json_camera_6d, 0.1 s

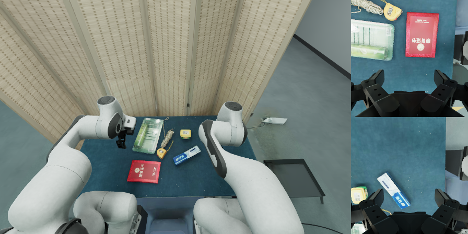R 223 165 851, -3 64 77, -7 76 -64, 85. L -285 137 869, 0 63 77, -4 77 -63, 85. Camera 1077, 0 -65 -76
{"right": {"position": [0.223, 0.165, 0.851], "rotation": [0.997, 0.077, -0.023, -0.074, 0.762, -0.643], "gripper": 0.085}, "left": {"position": [-0.285, 0.137, 0.869], "rotation": [0.999, 0.031, -0.028, -0.042, 0.773, -0.633], "gripper": 0.085}}

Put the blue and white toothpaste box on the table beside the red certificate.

{"right": {"position": [0.218, 0.169, 0.861], "rotation": [0.998, 0.059, -0.008, -0.050, 0.763, -0.645], "gripper": 0.085}, "left": {"position": [-0.286, 0.145, 0.876], "rotation": [1.000, -0.013, 0.006, 0.014, 0.764, -0.645], "gripper": 0.085}}
